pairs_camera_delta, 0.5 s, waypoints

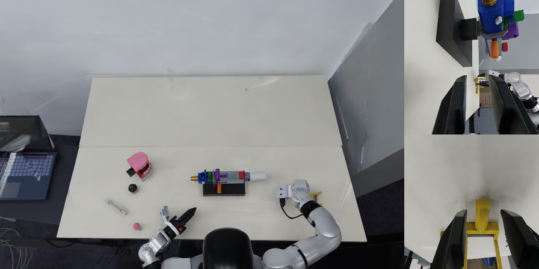R 392 253 1114, 28 42 86, 10 -91 41, 34. L -33 287 1048, 71 -57 41, 16 -44 -88, 21. Camera 1138, -1 -45 -89

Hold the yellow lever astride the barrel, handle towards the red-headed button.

R: position x=+2 y=+5 z=+10 rotation rx=-0.2 ry=+0.2 rz=+0.2 grip=-1 | L: position x=+0 y=+0 z=+0 rotation rx=-0.1 ry=-0.1 rz=-0.5 grip=-1
